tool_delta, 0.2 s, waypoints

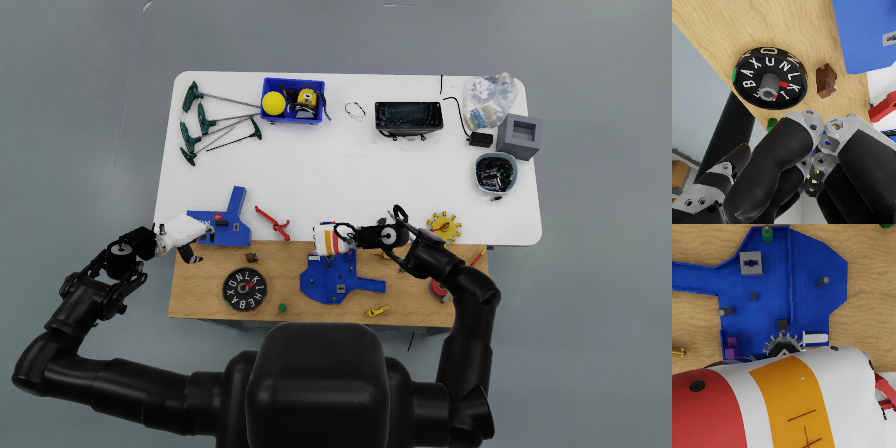R -13 1209 291, -5 98 -18, -100 -4 2, 27, tips -40 127 184, -43 176 202, -46 125 145, -65 132 133, -87 137 128. L -332 1121 276, 41 87 -29, 42 10 90, 46, tips 35 98 196, 38 178 208, 41 119 149, 61 124 139, 84 127 136. Camera 1306, 0 96 29, 100 0 0

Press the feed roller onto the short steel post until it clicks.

R495503516505499497473i500500500l500500500 L518490490497514507507i500499500m500500500
